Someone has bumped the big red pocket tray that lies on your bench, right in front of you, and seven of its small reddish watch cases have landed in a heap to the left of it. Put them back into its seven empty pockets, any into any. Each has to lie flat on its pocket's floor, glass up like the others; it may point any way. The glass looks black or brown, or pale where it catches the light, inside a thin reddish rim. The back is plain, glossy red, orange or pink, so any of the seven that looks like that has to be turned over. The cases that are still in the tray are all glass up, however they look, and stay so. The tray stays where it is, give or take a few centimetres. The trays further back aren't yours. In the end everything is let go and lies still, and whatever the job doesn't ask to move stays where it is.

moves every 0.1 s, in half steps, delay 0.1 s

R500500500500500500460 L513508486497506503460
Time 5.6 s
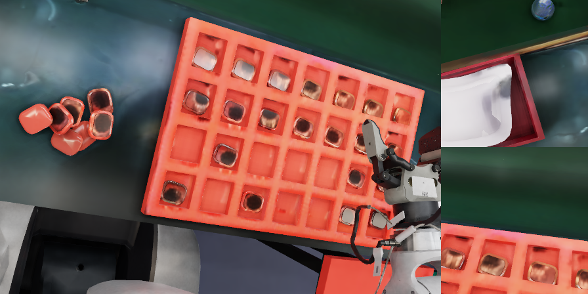C614 R625630250509530595600501491121e606604111 L484626283538561569588498453121e466611163

R500500500500500500460 L524516473495510505460
R500500500500500500460 L543526453492518508460
R500500500500500500460 L558536439489522511461
R500500500500500500472 L573544425485528514473
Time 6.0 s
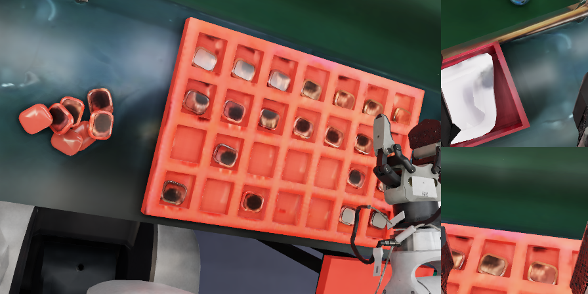C614 R625630250509530595600501491063e606604111 L492631275542567561582501443062e465609159

R500500500500500500487 L583548414483532515488
L584550410481534515500
L584550410481534515500
L577542422485530512500
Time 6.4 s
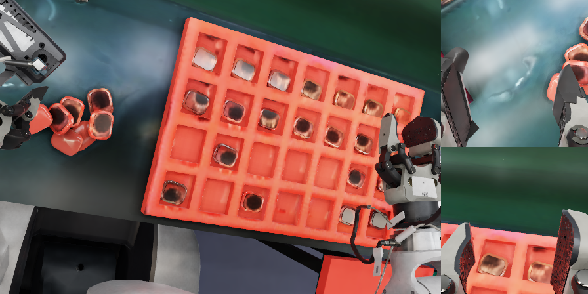C614 R625630250509530595600501491050e606604111 L509641257545579542567501426050e463606155

L568536430486526510500e472490503
L550528447490520509500e470492510
L537522459494518508500
L524512475495510503500
